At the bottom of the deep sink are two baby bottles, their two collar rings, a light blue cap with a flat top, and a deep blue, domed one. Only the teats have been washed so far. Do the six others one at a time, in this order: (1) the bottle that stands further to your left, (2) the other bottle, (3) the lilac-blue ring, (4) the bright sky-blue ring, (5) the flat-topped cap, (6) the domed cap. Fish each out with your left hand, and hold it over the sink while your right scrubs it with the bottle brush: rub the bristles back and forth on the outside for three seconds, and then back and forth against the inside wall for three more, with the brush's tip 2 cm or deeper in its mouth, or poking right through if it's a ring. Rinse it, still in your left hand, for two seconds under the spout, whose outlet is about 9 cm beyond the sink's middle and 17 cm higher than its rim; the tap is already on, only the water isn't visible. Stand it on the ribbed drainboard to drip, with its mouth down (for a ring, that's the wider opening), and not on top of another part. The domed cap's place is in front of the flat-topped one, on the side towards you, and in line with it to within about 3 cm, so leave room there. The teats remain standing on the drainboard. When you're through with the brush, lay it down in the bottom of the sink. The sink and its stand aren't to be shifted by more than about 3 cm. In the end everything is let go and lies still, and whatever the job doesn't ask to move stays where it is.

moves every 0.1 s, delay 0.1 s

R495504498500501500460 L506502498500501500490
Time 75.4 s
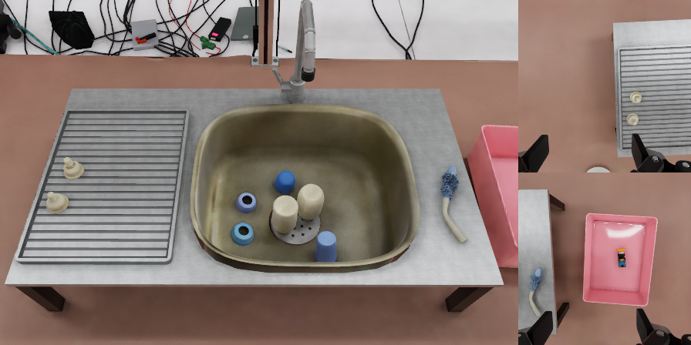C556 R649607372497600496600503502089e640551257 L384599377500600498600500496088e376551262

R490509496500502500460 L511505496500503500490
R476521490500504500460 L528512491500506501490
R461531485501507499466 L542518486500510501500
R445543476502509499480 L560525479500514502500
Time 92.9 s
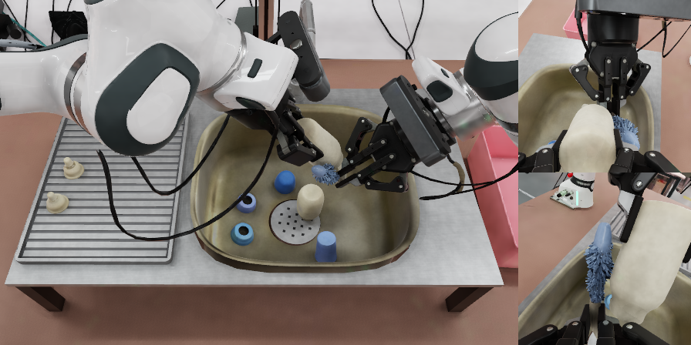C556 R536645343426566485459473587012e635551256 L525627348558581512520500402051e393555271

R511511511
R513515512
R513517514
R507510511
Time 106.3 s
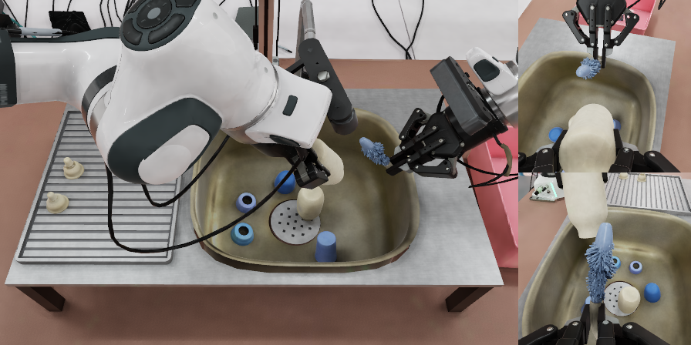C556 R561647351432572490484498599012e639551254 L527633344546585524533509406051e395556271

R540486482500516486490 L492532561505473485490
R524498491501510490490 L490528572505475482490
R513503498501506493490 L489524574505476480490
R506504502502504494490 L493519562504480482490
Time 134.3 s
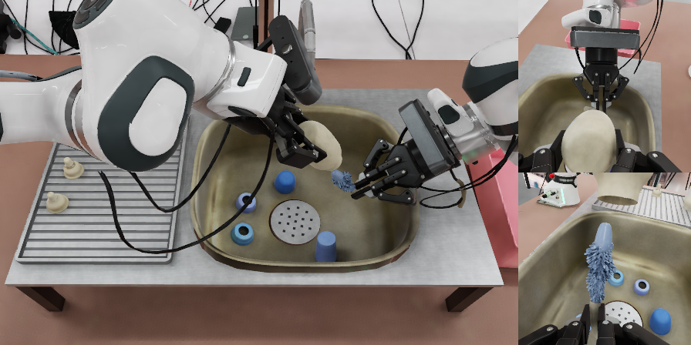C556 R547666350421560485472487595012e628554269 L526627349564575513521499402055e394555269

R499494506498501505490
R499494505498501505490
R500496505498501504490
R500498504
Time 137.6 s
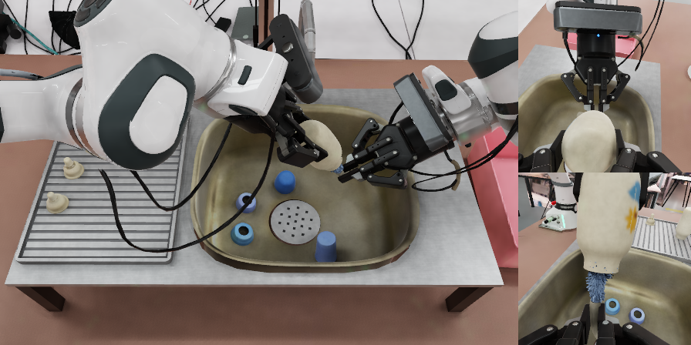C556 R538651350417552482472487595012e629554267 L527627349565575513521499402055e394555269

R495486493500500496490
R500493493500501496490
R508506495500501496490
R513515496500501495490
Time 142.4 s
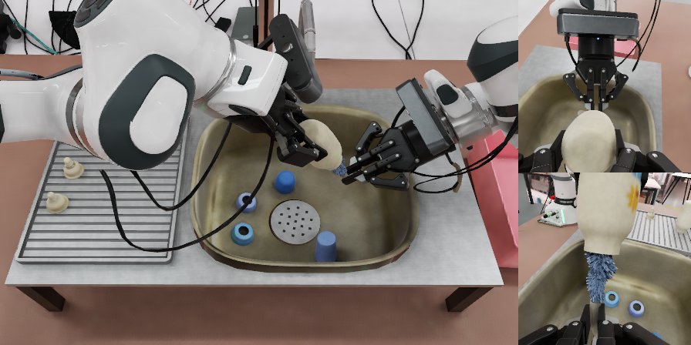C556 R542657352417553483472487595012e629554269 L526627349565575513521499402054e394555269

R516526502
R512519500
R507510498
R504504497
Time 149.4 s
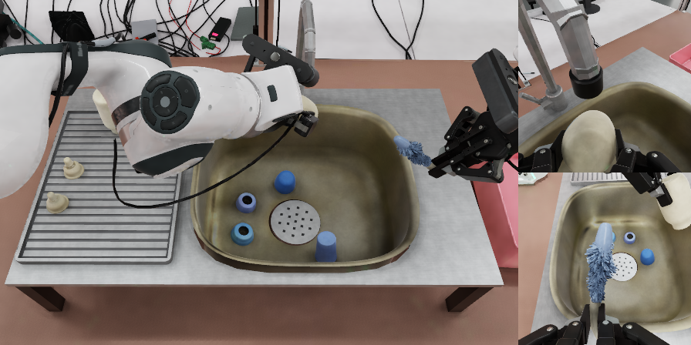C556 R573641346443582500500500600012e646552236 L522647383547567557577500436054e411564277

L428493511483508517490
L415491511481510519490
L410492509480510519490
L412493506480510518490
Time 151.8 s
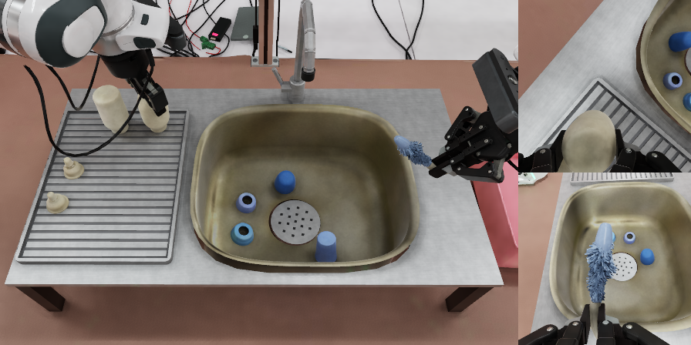C556 R574641346443582500500500600012e646552236 L452659396511599512565502424054e392560285

hold
hold
hold
hold
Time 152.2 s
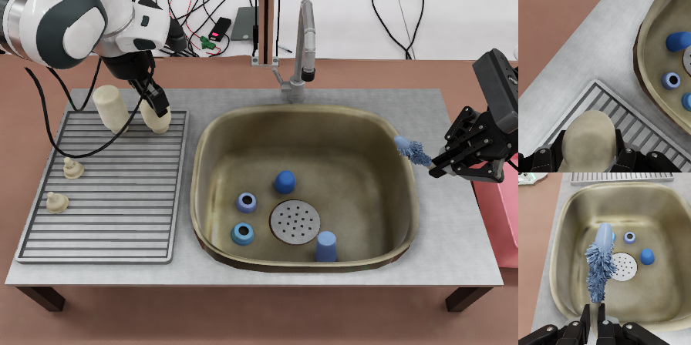C556 R574641346443582500500500600012e646552236 L453659396512599512564502423054e392560285

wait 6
L499499499500500500519
L499499499500500500519
L500499500500500500519
L500499500500500500514
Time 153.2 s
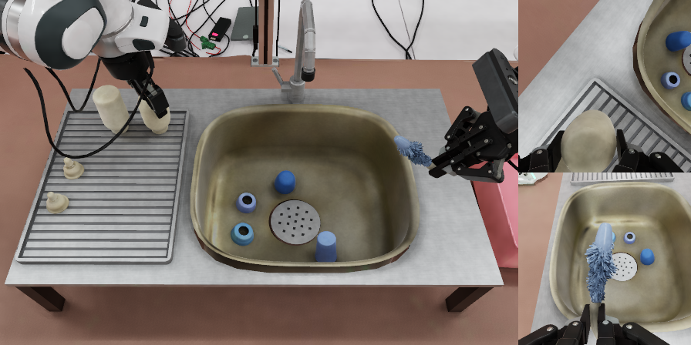C556 R574641346443582500500500600012e646552236 L452659395512599512564502423072e391560285

L501493500
L501486500
L504469497
L506453494
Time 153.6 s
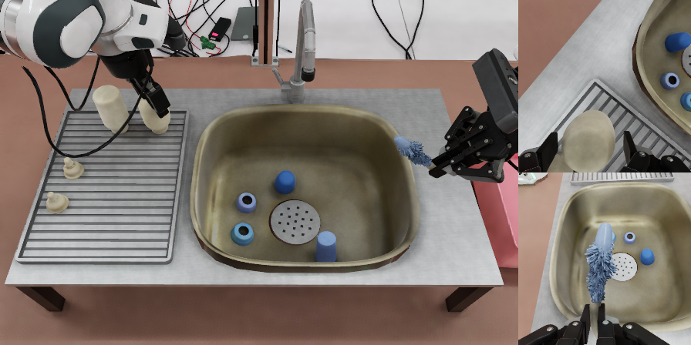C556 R574641346443582500500500600012e646552236 L453656395512598513564502423073e391559283

L526465477501500503500
L545482461503501504500
L560504447504500506500
L565518440504500508500
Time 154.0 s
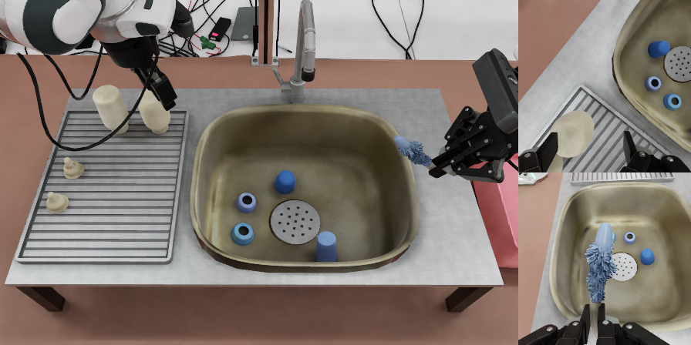C556 R574641346443582500500500600012e646552236 L461647388513598514562503422073e391557279

L564524442506500508500
L561524446506500508500
L557534456506499508500
L556544466505498508500
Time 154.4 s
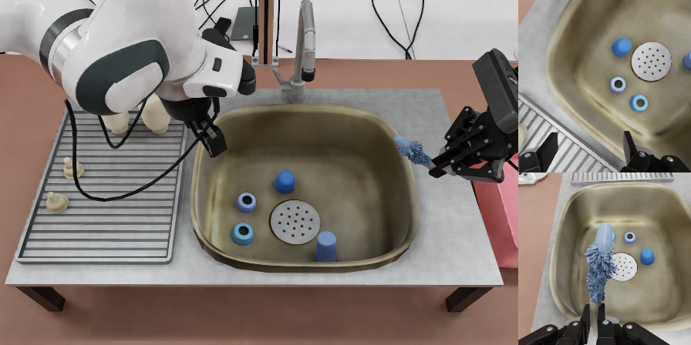C556 R574641346442582500500500600012e646552236 L482653367506598517559510420073e395557275

L546564490502496507500
L538581510500495507500
L527590532497494506500
L521593545496493506500
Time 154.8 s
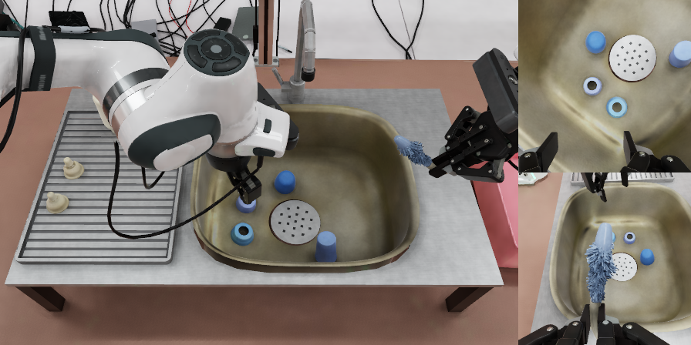C556 R574641346442582500500500600012e646552236 L493670357500599517558514420073e404562280

L517586547497493505500
L514577544499494504500
L511557534501495503500
L508540525502496503500
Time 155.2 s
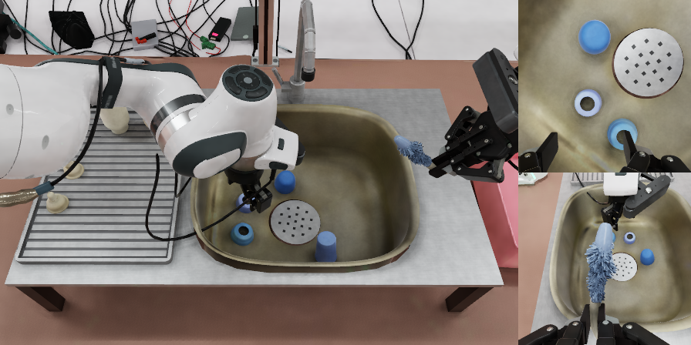C556 R574641346442582500500500600012e646552236 L496695366496599510561510421073e414574294

L506520519504497503500
L504508515504497503500
L503502513505497502500
L502502512504497502500
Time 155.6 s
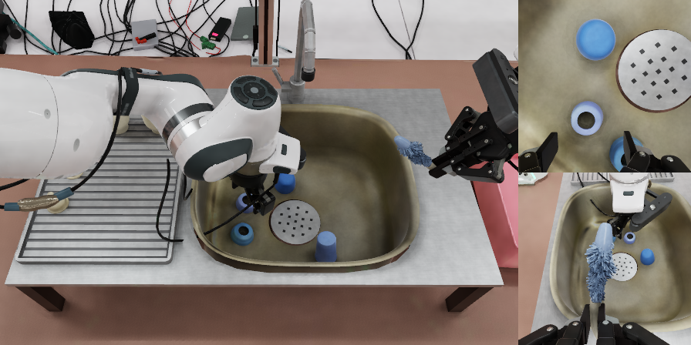C556 R574641346442582500500500600012e646552236 L498702368496600509561510422073e417580298

L501503511504497503500
L501504510504498503500
L501504508503498503500
L502505505
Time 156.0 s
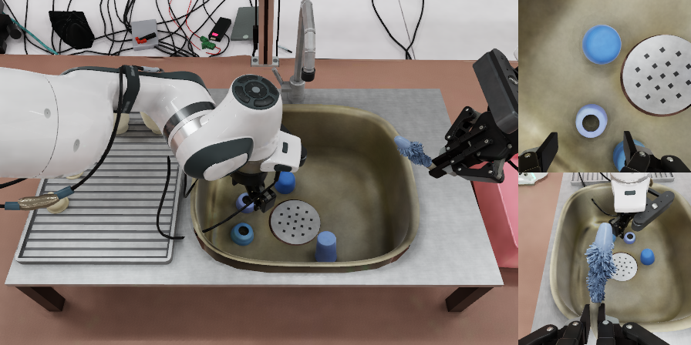C556 R574641345442582500500500600012e646552236 L498702370495599511562512423073e418580298

L501504503
L500503501
hold
hold
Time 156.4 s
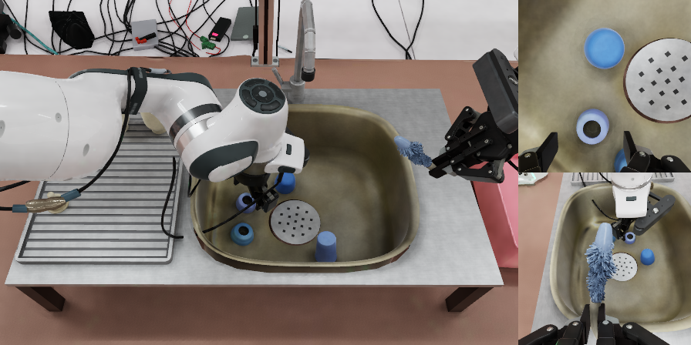C556 R574641345442582500500500600012e646552236 L499703371493599512563514424073e419582298

L499498499
L499498499
L499498499
L499499499
L499499499
L499499499
L499499499
L499504500
L498509500
L497520501
L496530502
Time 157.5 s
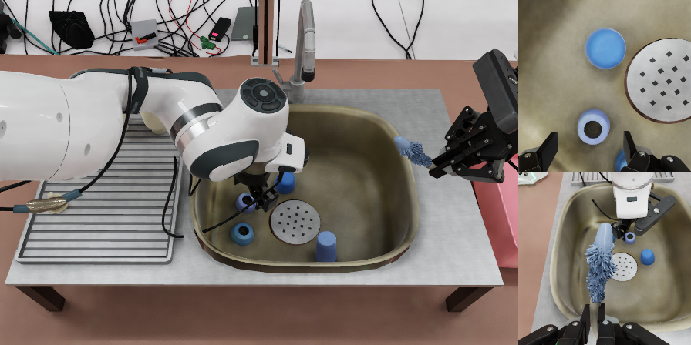C556 R574641345442582500500500600012e646552236 L498704371492599512563514424073e420583299

L497531502
L499529503
L501519503
L503510503
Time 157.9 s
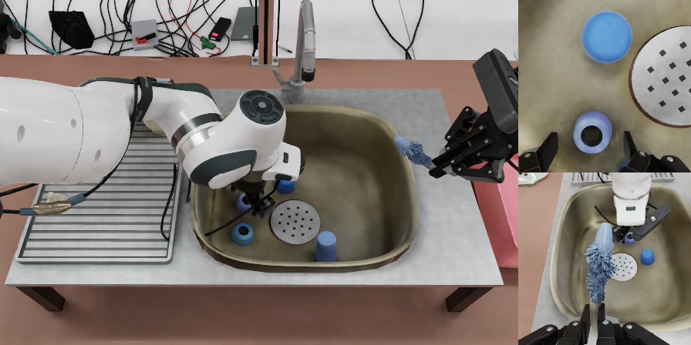C556 R574641345442582500500500600012e646552236 L496712371491599511563514423073e421585300

L504504503
L504502503
L504502503
L504502503
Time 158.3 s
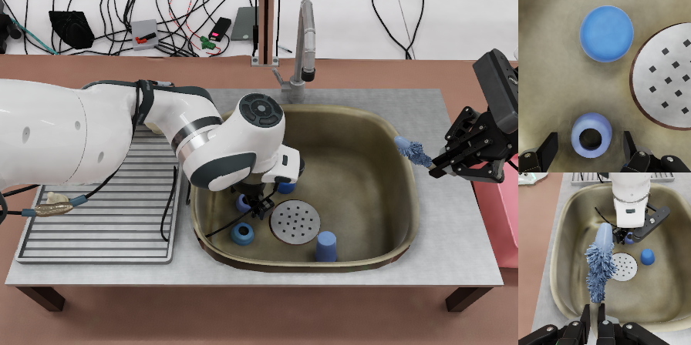C556 R574641345442582500500500600012e646552236 L496712372491599511563514423073e421586301

L503502502
L501503501
L500503500
L499503500
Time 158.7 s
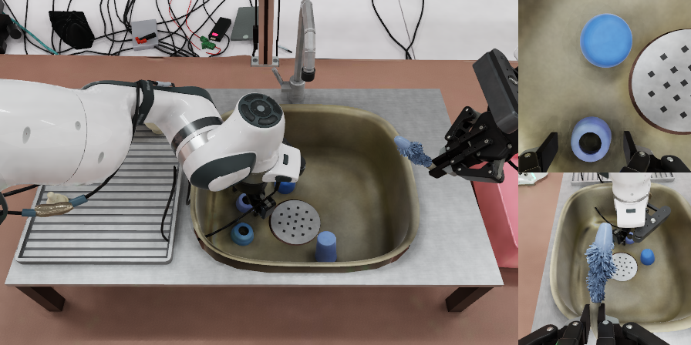C556 R574641345442582500500500600012e646552236 L497712372493599512563514424073e421586301

L499502500
hold
hold
hold
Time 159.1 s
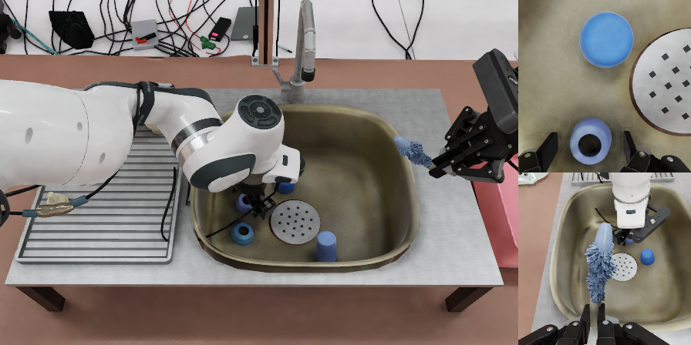C556 R574641345442582500500500600012e646552236 L497713372493599512563514424073e421587301

hold
L500499499500500500460
L500499499500500500460
L500499499500500500460
L500499499500500500460
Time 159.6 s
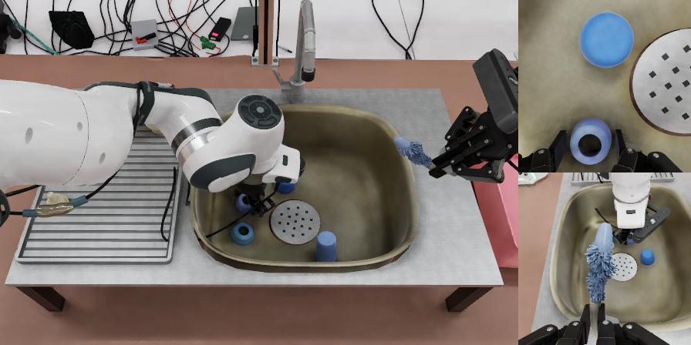C556 R574641345442582500500500600012e646552236 L497713372493599512563514424044e421587301

L500499499500500500460
L500499499500500500460
L500494499500500500460
L501488498
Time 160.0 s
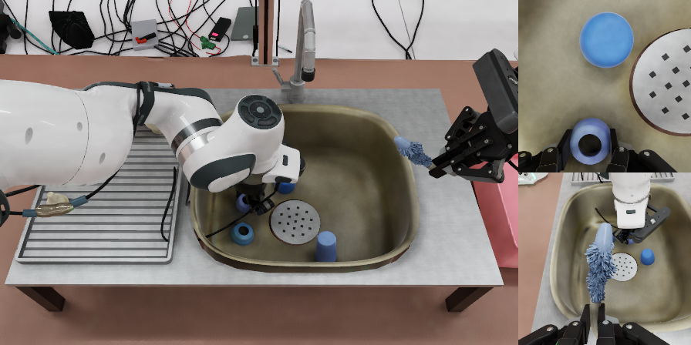C556 R574641345442582500500500600012e646552236 L497713372493599512563514424044e421586301

L506473493499497498490
L511459488499495496490
L520445474497487489490
L527437460494480483490
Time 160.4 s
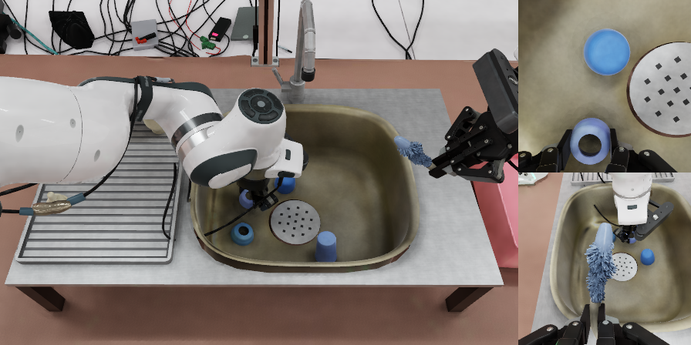C556 R574641345442582500500500600012e646552236 L500707372496599514566513426044e420584299

L529433450493475478490
L529433447493474476490
R494501504500499503490 L527433450493472475490
R489501507500499505490 L527432453492472475490
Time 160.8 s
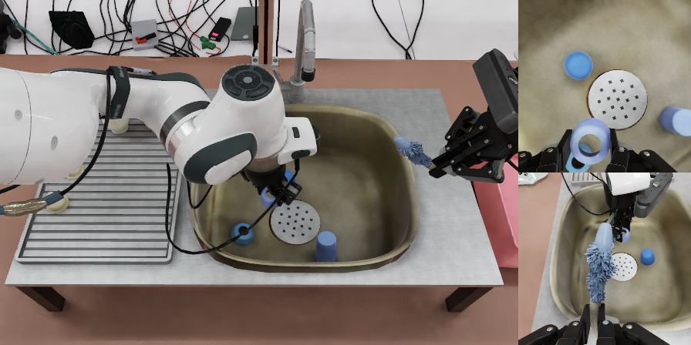C556 R574641345442582500500500600012e646552237 L512688361515598510583493444044e414573292

R474506518501497511490 L527430462492471475490
R462512528501495517490 L528428470492471476490
R450532539501494519490 L528426482492472477490
R444550547501494518490 L529425490492472477490
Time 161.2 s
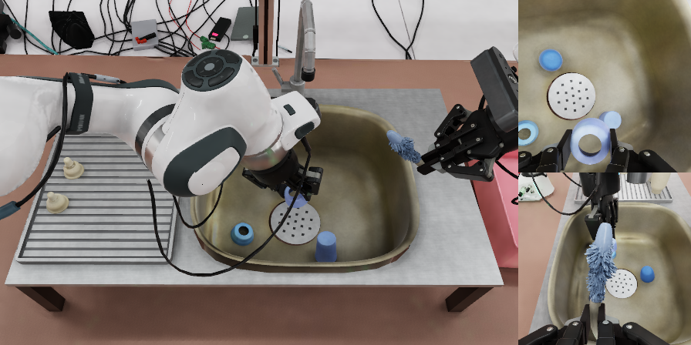C556 R567640347432573499497498600012e645551241 L523666350537592512590467472044e407564282

R443564549501495514490 L525432498492476480490
R443571547501495510490 L522441503493479483490
R448545536501497506490 L517457503494485487490
R453515525501498504490 L515469503495490490490
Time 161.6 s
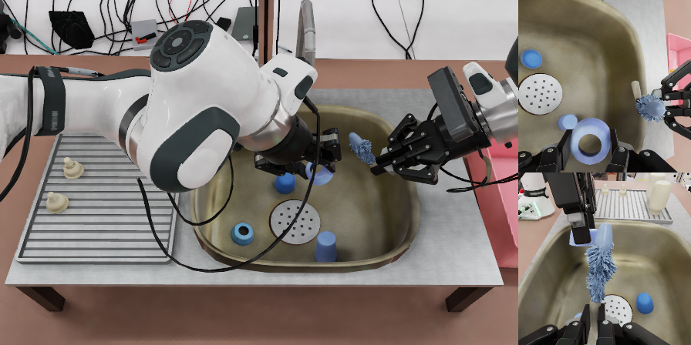C556 R552655356421561496492497600012e635552260 L530646350551584518586449496044e403560276

R463490516 L512482501496494494490
R472477510 L509489499497497496490
R483481507 L508493498497499497490
R491489505 L507494498498500497490
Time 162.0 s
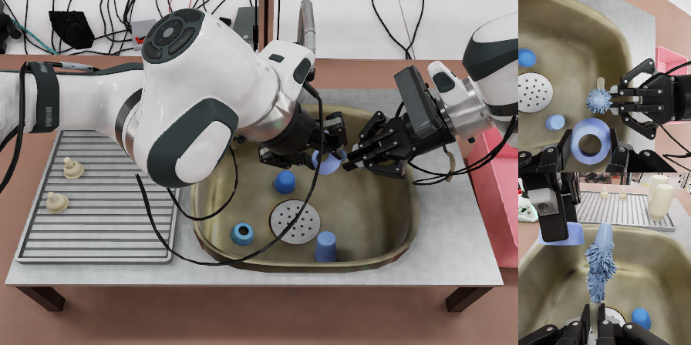C556 R542656360420560494489495599012e629554268 L532641351554582520583445503044e403559275

R495496504 L507494498498500498490
R496499503 L506494498498500498490
R496500503 L506495498
R496500503 L504497499
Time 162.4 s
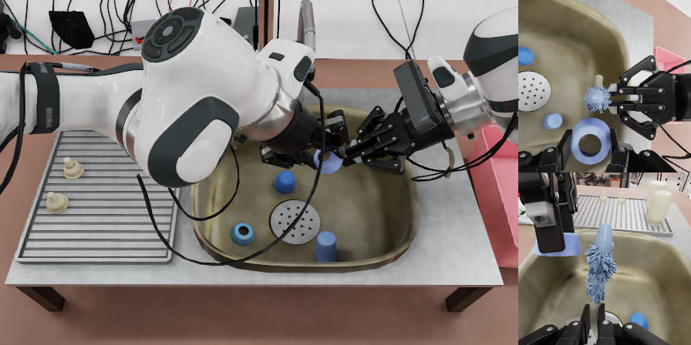C556 R541654360420559495489494599012e629554267 L533640351555581519582443505044e403559275

R496500503 L502500500
R497500503
R498500503 L500502500
R500500504 L500502500
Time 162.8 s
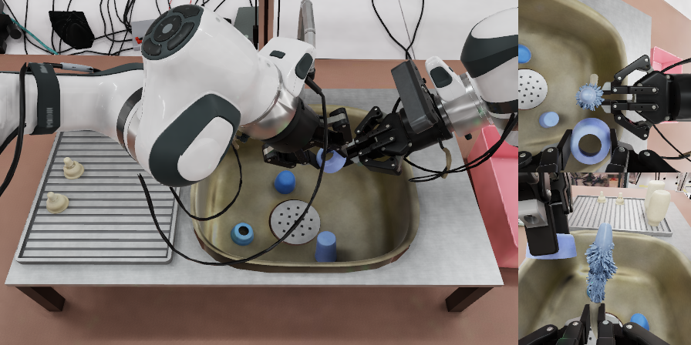C556 R540654360420559495491495599012e629554267 L534640351555581519582443505044e403559275

R501501503
R501501503
R500502501
R499502500
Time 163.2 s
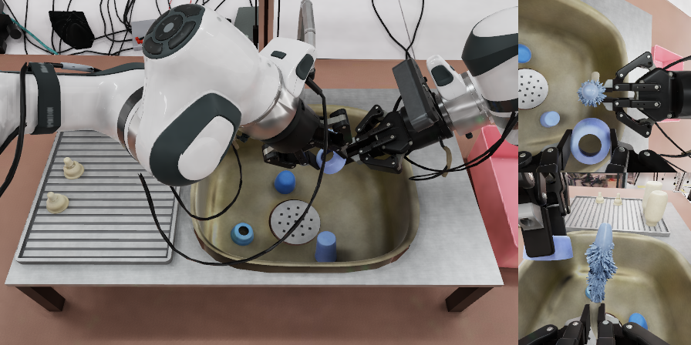C556 R541654361419559496492495600012e629554267 L534640350555581518582443504044e403559275

R499502500
R499502500
R499502501
hold
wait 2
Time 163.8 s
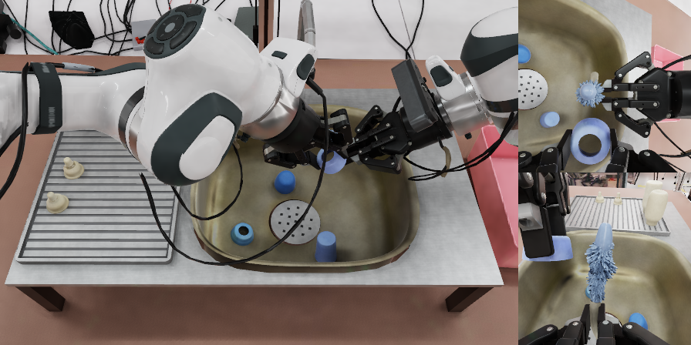C556 R541654361419559496491495600012e628554267 L534640351555581518582443504044e403559276

hold
hold
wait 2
R501499493500498501490
R502500487500497502490
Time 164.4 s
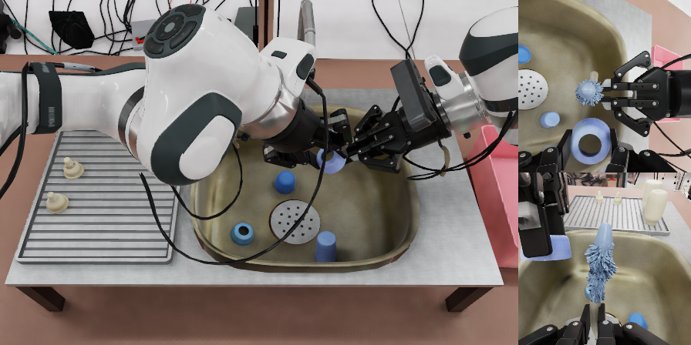C556 R540654361419559495491496600012e628554268 L534640351555581518582443504044e403559276

R501497486500498502490
R500495485
R497488485
R493481484
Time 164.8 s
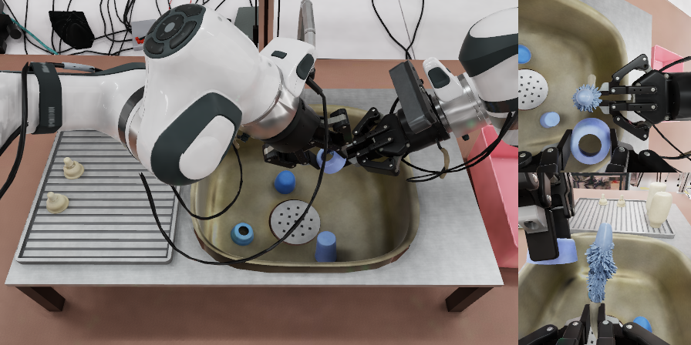C556 R539654359419558494490496599012e628554268 L534640351555581518582443504044e403559276

R493478486
R494478488
R500487491
R506496494
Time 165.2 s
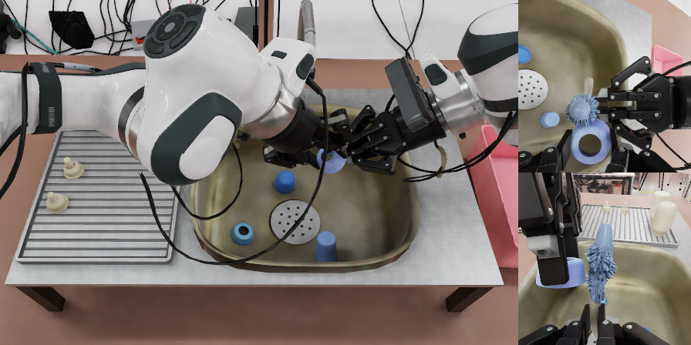C556 R536649357418557493488495599012e629553266 L534640351555581518582443504044e403559276

R512507495
R517515495
R519518495
R518518495
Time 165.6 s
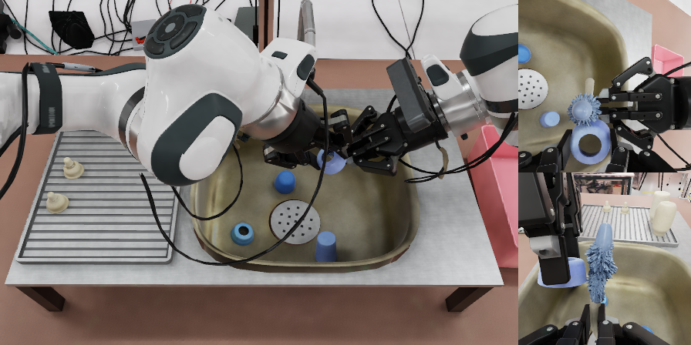C556 R537651357418557493489496599012e629553265 L534640350555581518582443504044e403559276

R511509496 L499499502
R504501497 L499499502
R497491497
R492484497
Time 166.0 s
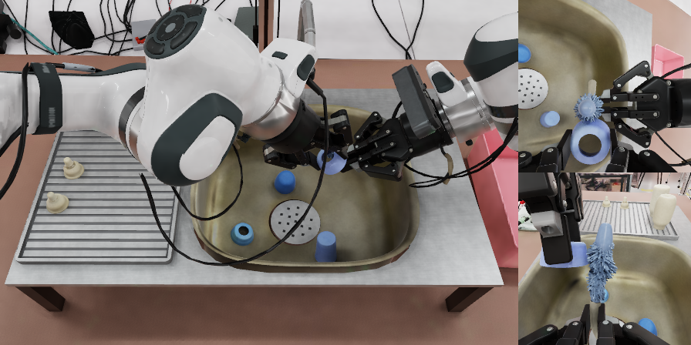C556 R540653357418557493490497599012e629553266 L534640350555582518582443504044e403559276

R490481496
R490481494
R496490493
R503498493
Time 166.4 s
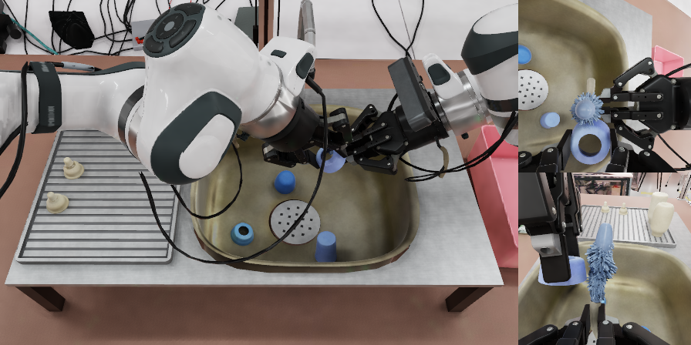C556 R536649358418556494489495599012e629553265 L534640351555581518582443505044e403559276

R511508493
R516515494
R518517494
R518518494
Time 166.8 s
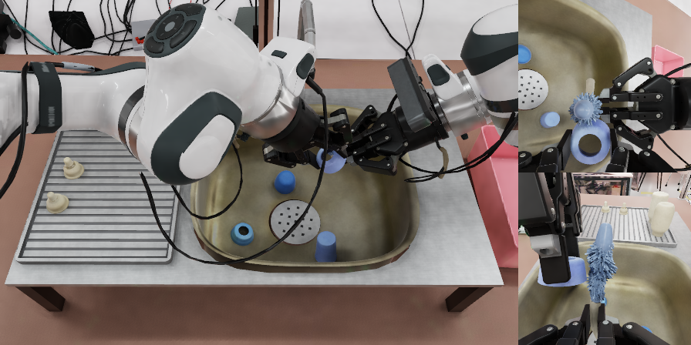C556 R537651357418557494490496599012e629553265 L534640351555581518582443504044e403559276

R511510495
R504502496
R497492496
R492485495
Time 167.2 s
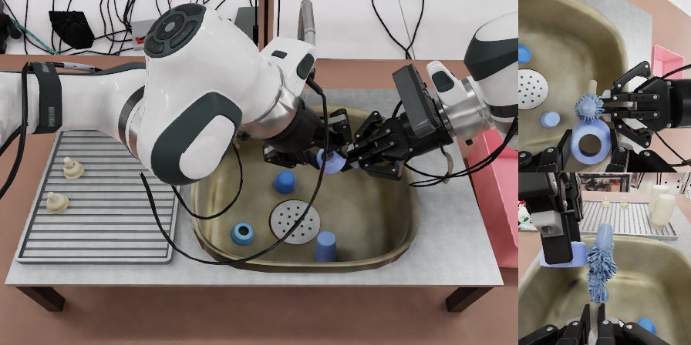C556 R540653357418557494490496599012e629553266 L534640351555582518582443504044e403559276

R490482495
R490481494
R497489494
R504497494
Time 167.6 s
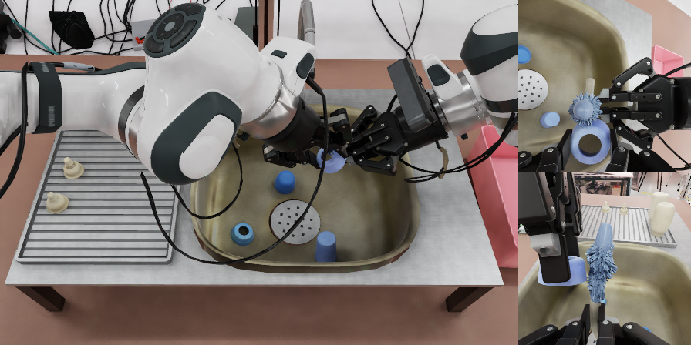C556 R536649358418556494489495599012e629553265 L534640351555581518582443504044e403559276

R511507494
R516514494
R518517494
R518518494
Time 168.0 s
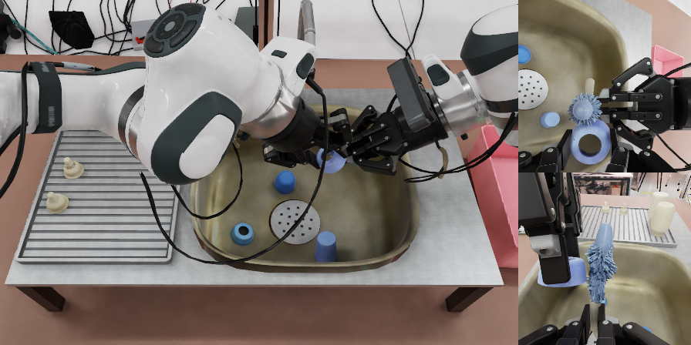C556 R538651357418557494490496599012e629553265 L534640351555581518582443504044e403559276

R512510495
R505502496
R497492496
R492485495
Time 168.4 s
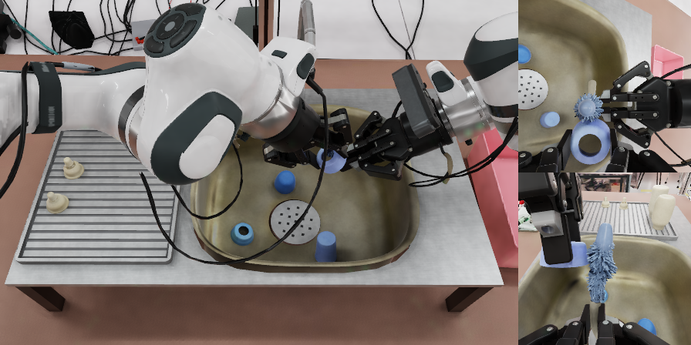C556 R539653357418557494490496599012e629553266 L534640351555581518582443504044e403559276

R490482495
R490481493
R497489493
R504497493
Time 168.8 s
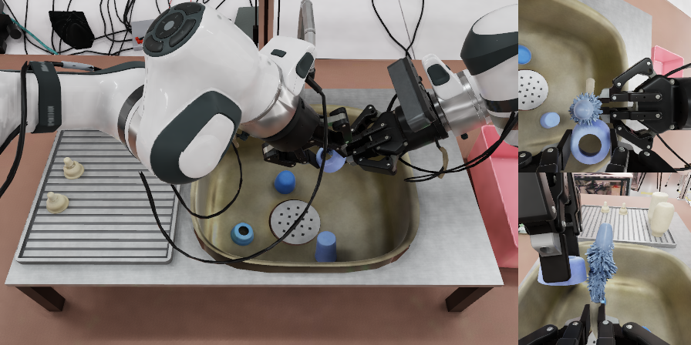C556 R536649358418556494489495599012e629553265 L534640351555581518582443504044e403559276

R511507494
R516515494
R518518494
R519518494
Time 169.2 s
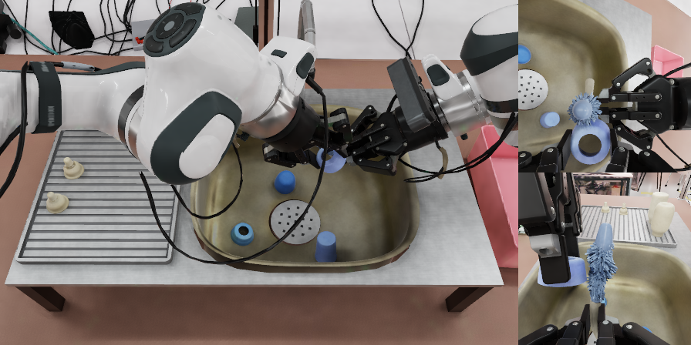C556 R537651357418557494490496599012e629553265 L534640351555581518582443504044e403559276

R512510495
R505502496
R497491496
R492484496
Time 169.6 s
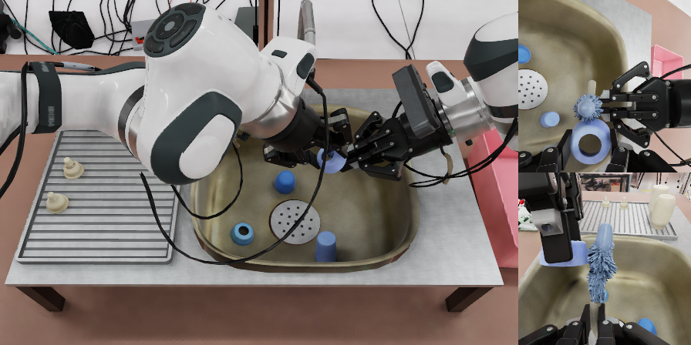C556 R539653357418557494490496599012e629553266 L534640351555581518582443504044e403559276

R490481495
R490481494
R496488496
R502495499
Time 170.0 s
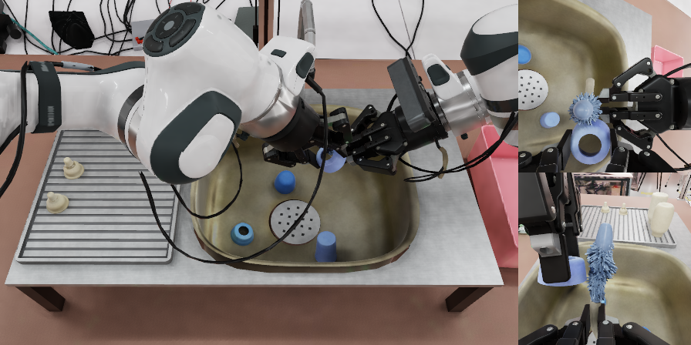C556 R536649358418556494489495599012e629553265 L534640351555581518582443504044e403559276

R510507503
R516517507501499498490
R525531506502499498490
R532542504503497498490
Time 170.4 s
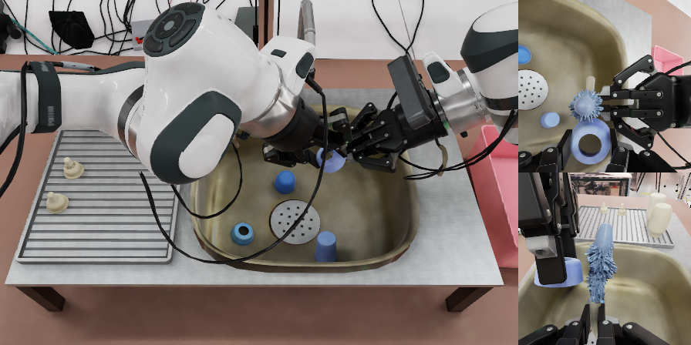C556 R537650359418556495490495599012e629554266 L534640351555581518582443504044e403559276

R532542492504496499490
R528536482504496500490
R520522475504497501490
R513509471504497501490
